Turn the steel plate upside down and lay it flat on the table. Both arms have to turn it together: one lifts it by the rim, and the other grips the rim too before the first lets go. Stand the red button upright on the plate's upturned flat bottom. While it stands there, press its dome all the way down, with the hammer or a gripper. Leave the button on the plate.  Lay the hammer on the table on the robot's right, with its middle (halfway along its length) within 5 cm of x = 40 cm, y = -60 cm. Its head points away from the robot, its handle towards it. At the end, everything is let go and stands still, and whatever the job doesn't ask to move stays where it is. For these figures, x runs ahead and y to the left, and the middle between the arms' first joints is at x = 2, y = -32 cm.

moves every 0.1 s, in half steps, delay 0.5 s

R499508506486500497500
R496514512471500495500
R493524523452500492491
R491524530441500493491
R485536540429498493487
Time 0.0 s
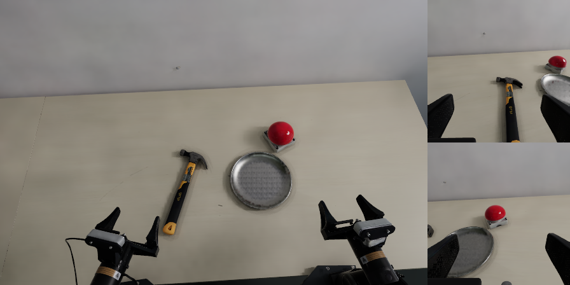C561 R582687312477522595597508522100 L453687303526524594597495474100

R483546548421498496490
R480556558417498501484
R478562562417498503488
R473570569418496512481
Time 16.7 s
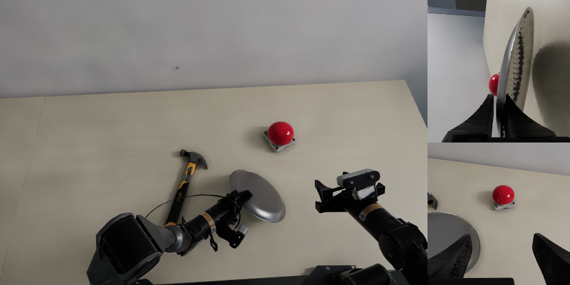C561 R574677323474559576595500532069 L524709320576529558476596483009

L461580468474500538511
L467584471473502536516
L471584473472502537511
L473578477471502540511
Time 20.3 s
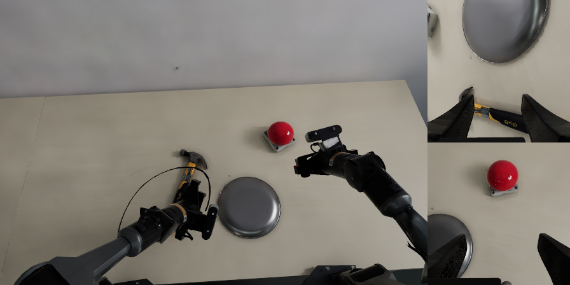C561 R568690346485587547595499532083 L487712316534582546474555421055

R483554585487502501505 L381462495501416461505
R488538560489502502500 L380462491504418462505
R497518528494500502500 L384462482506418461500
R501506509 L387460475509418461500
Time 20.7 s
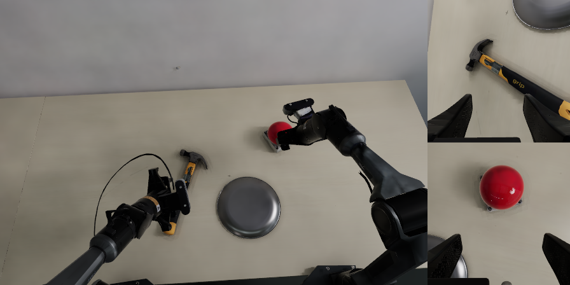C561 R562702368491595529595500531094 L469704323524578558523553418058

L391460467512418459500
R502500496 L393462462515418460500
R503500498 L397460454519420462505
R503500498 L401460449521420463505
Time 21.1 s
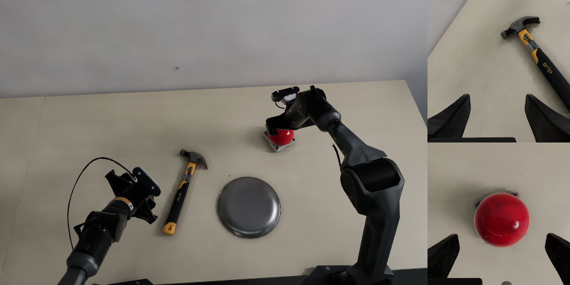C561 R559712383492597523595501530099 L450696325509573567568545441062

L411462445522424464500
L417462444525428468500
L433466450522440474500
L445468459519452481500
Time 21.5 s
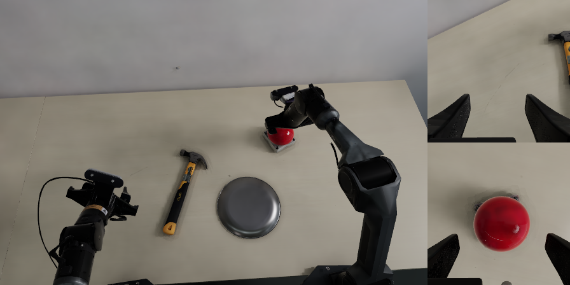C561 R559712384492597522595501531099 L432688322492568573594529483064

L465478475512470490500
L483486487508486497500
L492492495503494501500
L493492497
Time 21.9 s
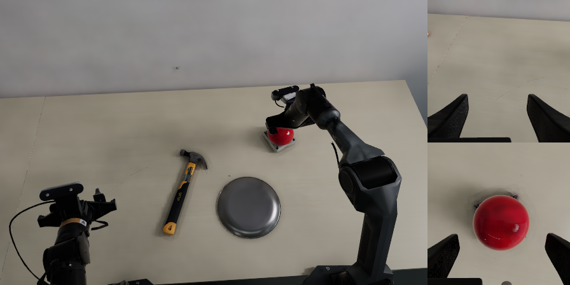C561 R559712384491597521595502530099 L417681315473562574596508528067

L494494499
L494494499
L494496499
L497496499
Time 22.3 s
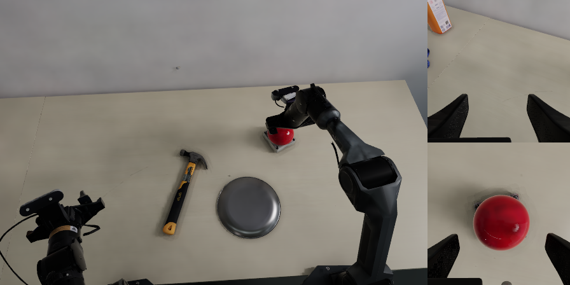C561 R559712383491597521595502530099 L412677311465559573590500543067

L498496501
hold
hold
hold
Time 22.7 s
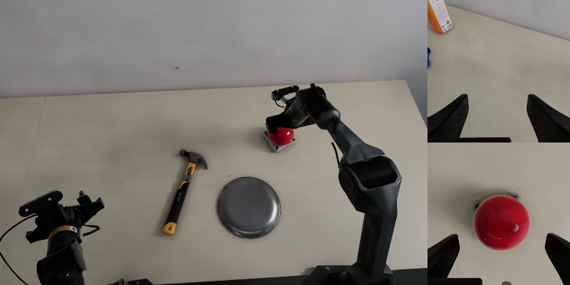C561 R559712383491597521595502530099 L412677311465559572590500544067

hold
R498518504
R498536508
R496554512
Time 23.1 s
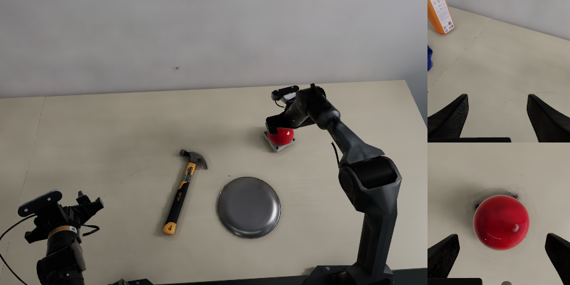C561 R559712383491597521595502530099 L411677310464559572590501545067

R497560514
R498556511
R498546508
R498534508
R499528506
R499524506
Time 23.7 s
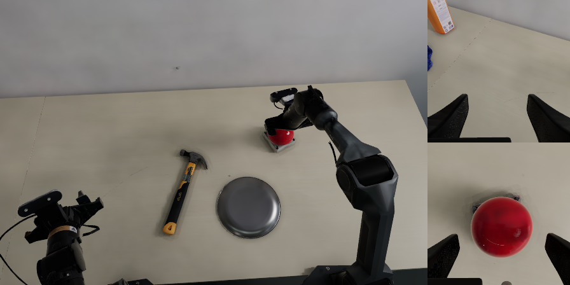C561 R559717385491597521595502530099 L412677311464559572589500545067

R499524506
R499524503
R499524503
R499524503
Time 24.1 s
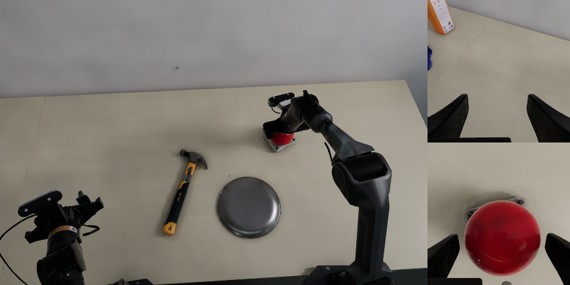C561 R559724386491597521595502530099 L412677311464559572590500545067

R499518503
R498512501
R500508500
R500506500
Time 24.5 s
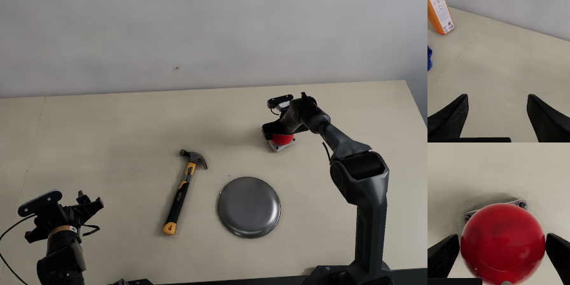C561 R558727386491597521595502530099 L412677311464559572590500545067

R500506500
R500506500
R500504500
hold
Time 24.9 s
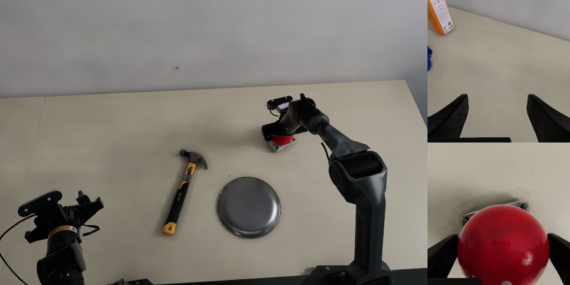C561 R558729387491597521595502530099 L412677311464559572590500545067

hold
hold
R500502500500500500466
R500500500500500500466
R500500500500500500475
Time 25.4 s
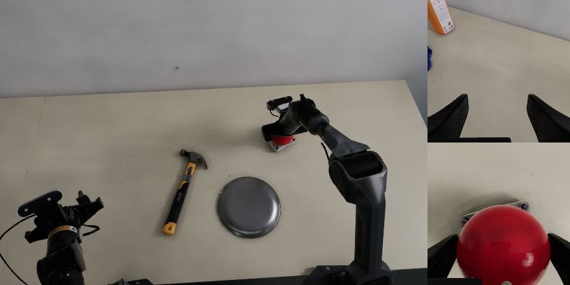C561 R558729387491597521595502530099 L412677311464559572590500545067

R500500500500500500475
R500500500500500500475
R500482500
R500464500
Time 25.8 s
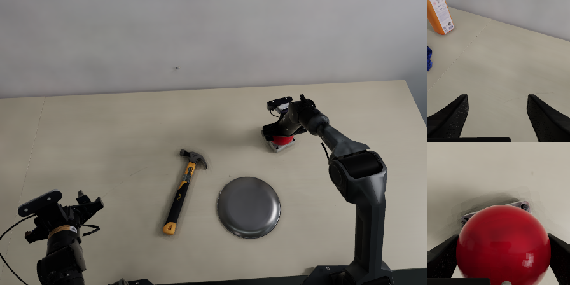C561 R558730387491597521595502530091 L412677311464559572590500545067

R487426487500498500490
R473390477501494502490
R441394445506484501490
R411414419509474504490
R397448390509468504490
R397470379510466505490
R406476375512466507490
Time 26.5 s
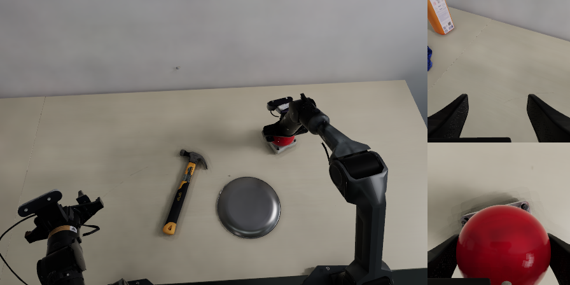C561 R559727385492598518595502530091 L412677311464559572590500545067

R415472374515464509490
R425470372516464511490
R432472368517464513490
R446480371516464514490
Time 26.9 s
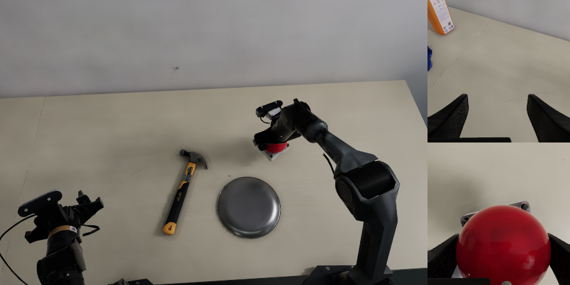C561 R546717370489598518590502543091 L412677311464559572590500545067

R456488376513466513490
R475508416506478506490
R487526454500488500490
R494530483496496498490
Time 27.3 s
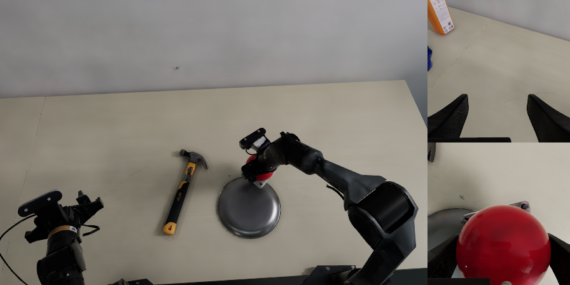C561 R534716347483597519579502561091 L412677311464559572590500545067

R494532494495498496490
R494526499495498496490
R494518499498500497490
R491504501
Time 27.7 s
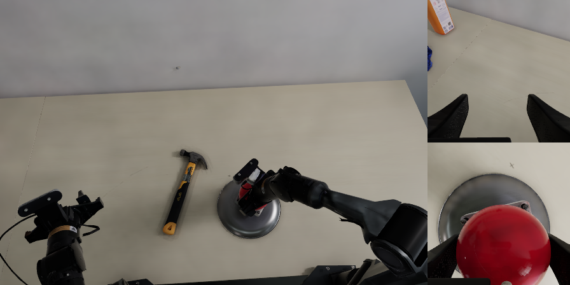C561 R529718327478596518568502574091 L412677311464559572590500545067

R492498503
R492498503
R492498503
R492496503
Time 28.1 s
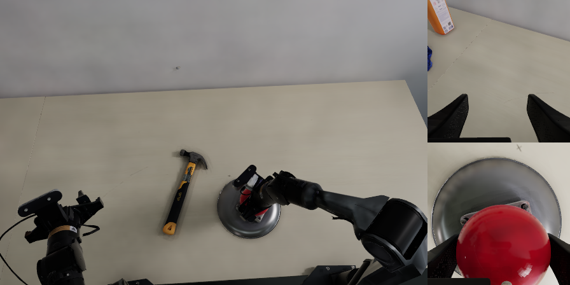C561 R530724326481597514567502574091 L412677311464559572590500545067

R492498503
R492498503
R494498502
R495498503
R497498502
hold
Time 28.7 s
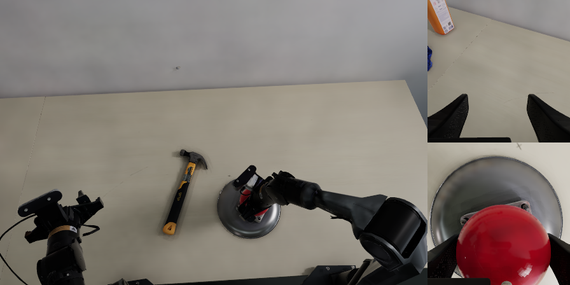C561 R530725326482597514568502574091 L412677311464559572590500545067

hold
hold
R500498500500498500514
R500498500500498500510
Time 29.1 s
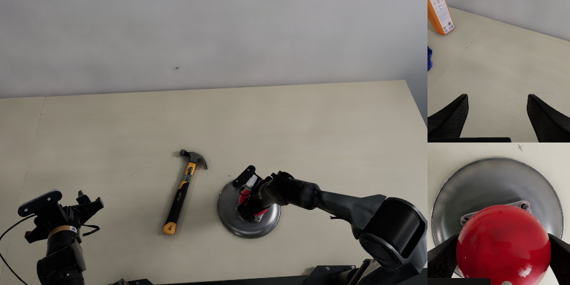C561 R529725326481597514567502574091 L412677311464559572590500545067

R500498500500500500508
hold
R503502498
R503502498
R500482500502500503500
R496462505508500509500
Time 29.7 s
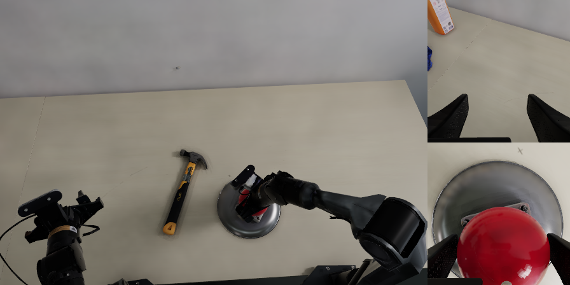C561 R529724326481597515567502574099 L412677311464559572590500545067

R494432506509500511493
R494412506509500511493
R502426499501500502478
R507446493494500494481
R510474489492500491471
R508490490494500494480
R506496494496500498471
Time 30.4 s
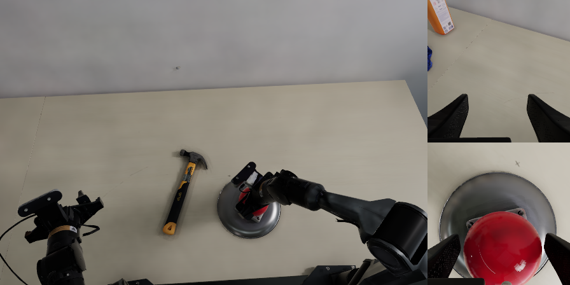C561 R528718327477595519567502574095 L412677311464559572590500545067

R503500498497500499480
R503500498497500499471
R502502496497500499480
R502504496496500498474
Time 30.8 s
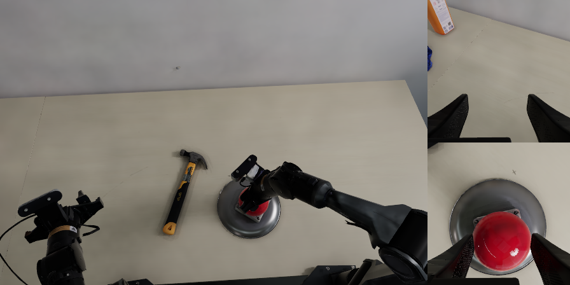C561 R528710327478596518567502574061 L412677311464559572590500545067

R504506495496500498482
R506518494494500494500
R507528493493500493500
R507532493492502491500
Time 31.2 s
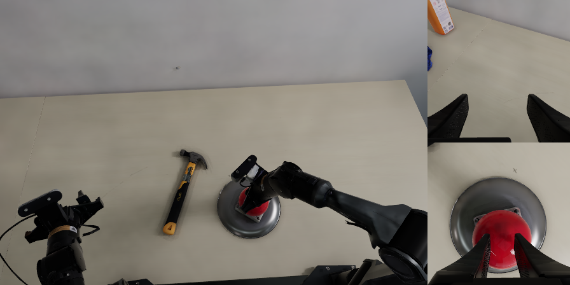C561 R528710327478596517566502575023 L412677311464559572590500545067

R507532493490502492500
R509528492492502491500
R511526491493500493500
R514526489493500493500
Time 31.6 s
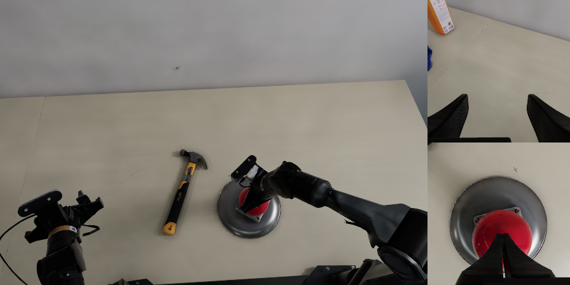C561 R528711327479596516566502575000 L412677311464559572590500545067

R514524489493502493500
R513524487493502493500
R513524487493500493500
R514522489493500493500
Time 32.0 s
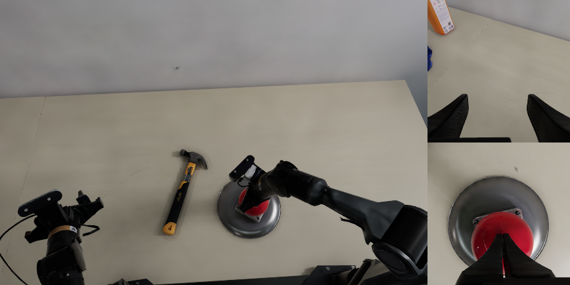C561 R527712328480597515567502575000 L412677311464559572590500545067

R514520489493500493500
R512514490494500494500
R509510492495500496500
R508510490
R508510490
R509510492
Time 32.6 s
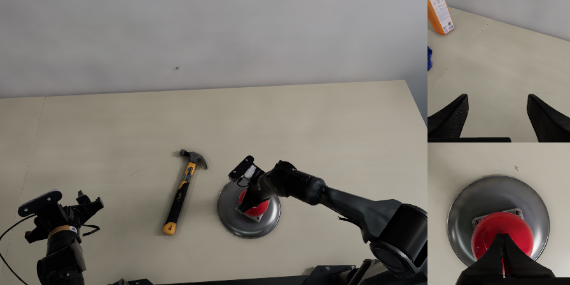C561 R527713328480597515567502574000 L412677311464559572590500545067

R509510492
R509510492
R509510492
R509510492
R509510492
R509510492
R507498493499500498500
R506486494501500502500
R504472495505500504500
R502458496508500509500
R497424502515502516514
R490394506522504524506
R440414529516524521512
R394452546505546516508
R364492551498562511522
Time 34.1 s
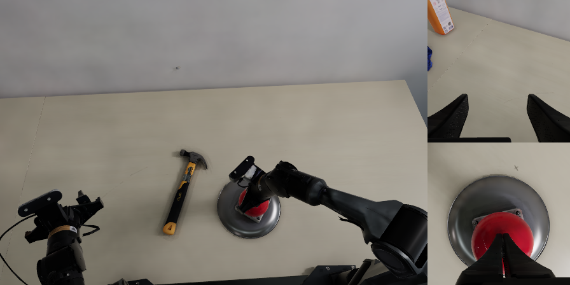C561 R527712327480597515567502574000 L412677311464559572590500545067

R355518548497570507516
R350526541502574511523
R348524537510578515516
R350520529515578524521
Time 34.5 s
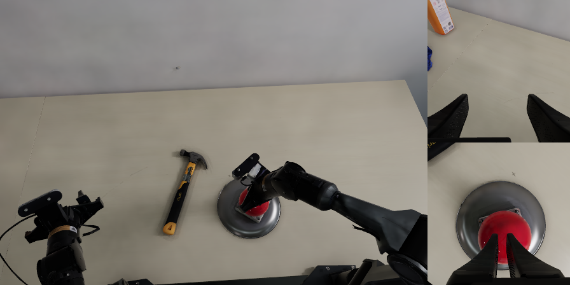C561 R525705327477595519572503569012 L412677311464559572590500545067

R351516524520576528514
R381502519517558527512
R408488516516544525507
R446470513512524519500
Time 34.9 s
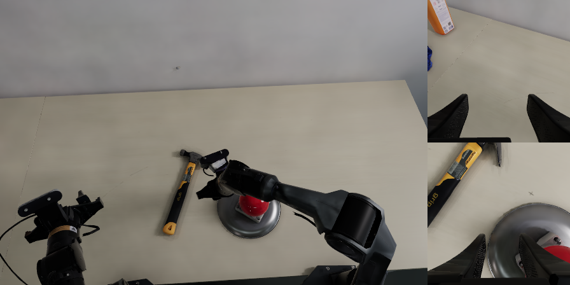C561 R503715332487596523593504537041 L412677311464559572590500545067

R467460516510512515500
R479454516508504512500
R481454515508500512500
R480454513509500511500
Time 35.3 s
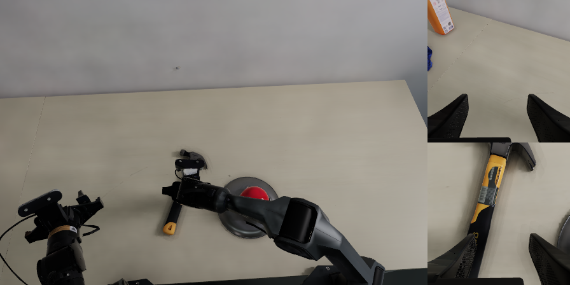C561 R483725332491594534599510500062 L412677311464559572590500545067

R480456513508498509500
R483460511506498510500
R490468506504500507500
R493480504
